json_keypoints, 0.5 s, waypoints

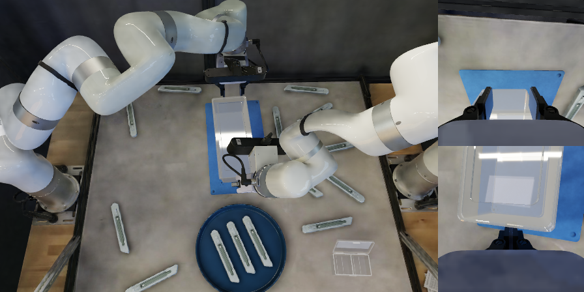R -12 -10 64, 28 32 -91, 14 -95 -29, 0. L 305 2 60, -31 -1 -95, 4 -100 0, 50. Camera -323 60 978, 43 -1 -90, -3 -100 -1
{"right": {"points": [-45.2, -48.5, 172.9, -13.1, -0.8, 67.1, -10.4, -19.7, 61.3]}, "left": {"points": [342.1, 3.5, 174.4, 306.7, -32.9, 60.1, 303.6, 37.5, 60.3]}}

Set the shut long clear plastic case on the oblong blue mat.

{"right": {"points": [-44.6, -49.9, 166.6, -13.1, -1.3, 61.1, -10.0, -20.1, 55.2]}, "left": {"points": [341.5, 3.8, 168.6, 306.5, -33.0, 54.4, 302.5, 36.7, 54.5]}}
